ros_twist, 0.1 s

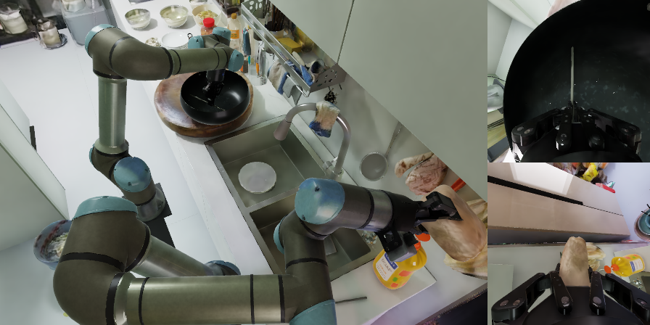R 473 -414 738, 82 -41 -41, -37 18 -91, 54. L 448 579 311, -31 -15 -94, 85 39 -35, 5. Camera -28 -479 1334, 32 53 -79, 85 -52 0

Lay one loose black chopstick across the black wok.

right_twist: {linear: {x: 0.000, y: 0.000, z: 0.000}, angular: {x: 0.00, y: 0.00, z: 0.00}}
right_gripper: {position: 0.020}
left_twist: {linear: {x: 0.002, y: 0.001, z: -0.009}, angular: {x: 0.00, y: 0.00, z: 0.00}}
left_gripper: {position: 0.000}
